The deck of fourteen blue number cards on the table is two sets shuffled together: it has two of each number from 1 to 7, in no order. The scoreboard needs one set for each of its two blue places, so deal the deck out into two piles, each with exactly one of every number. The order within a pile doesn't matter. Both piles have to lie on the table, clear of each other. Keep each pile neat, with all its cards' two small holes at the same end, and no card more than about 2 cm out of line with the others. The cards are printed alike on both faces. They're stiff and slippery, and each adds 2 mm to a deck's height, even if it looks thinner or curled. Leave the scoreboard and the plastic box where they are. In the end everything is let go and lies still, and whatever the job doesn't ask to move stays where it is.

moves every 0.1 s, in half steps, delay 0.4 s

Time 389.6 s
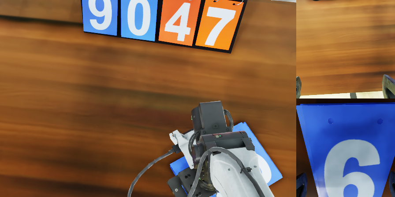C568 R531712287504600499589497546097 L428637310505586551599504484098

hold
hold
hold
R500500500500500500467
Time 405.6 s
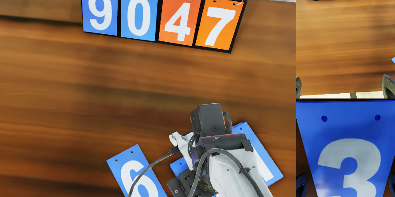C568 R531713287504600499589496546097 L428637310505586551599504484098

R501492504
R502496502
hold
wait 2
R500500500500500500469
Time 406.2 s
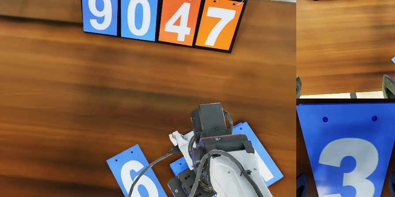C568 R531712287504600501589496546097 L428637310505586551599504484098

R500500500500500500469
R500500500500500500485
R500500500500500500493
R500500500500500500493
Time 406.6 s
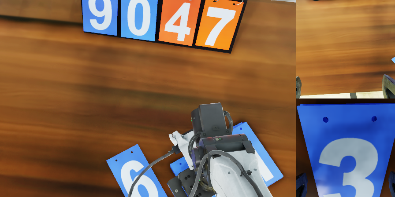C568 R531712287504600501588496546089 L428637310505586551599504484098

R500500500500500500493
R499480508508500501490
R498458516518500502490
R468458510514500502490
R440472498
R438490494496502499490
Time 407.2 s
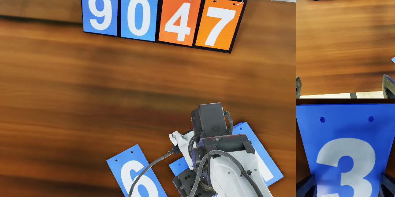C568 R531712287504600502588496547074 L428637310505586551599504484098

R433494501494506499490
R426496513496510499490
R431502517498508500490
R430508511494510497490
